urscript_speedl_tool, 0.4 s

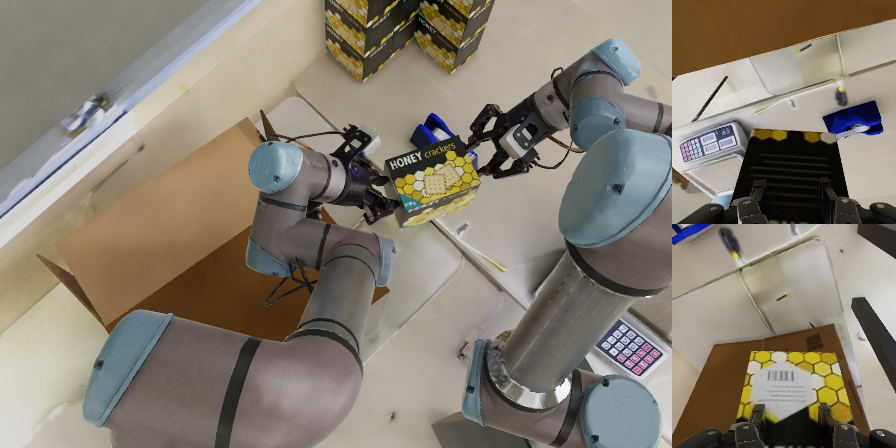R 248 1128 482, -60 77 -21, 35 1 -94, 45. L 94 1132 424, 62 77 16, -35 9 93, 46. Camera 1574, 0 95 31, 100 0 0

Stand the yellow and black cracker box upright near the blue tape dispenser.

speedl(in_tool([0.050, 0.007, -0.004, 0.06, 0.00, 0.05]), a=5) # right
rq_move(123) # right
speedl(in_tool([-0.014, 0.007, 0.047, 0.04, 0.02, 0.05]), a=5) # left
rq_move(123) # left
